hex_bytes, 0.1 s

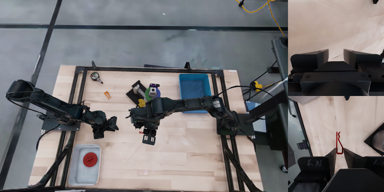R 30 867 207, -13 97 -19, 16 21 96, 19. L -157 981 249, 68 72 -15, 73 -68 2, 27. Camera 1031, 1 91 42, 100 -1 0

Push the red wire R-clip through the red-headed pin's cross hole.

7FC80F7FE7EF808819FFF800800800800800800A9F
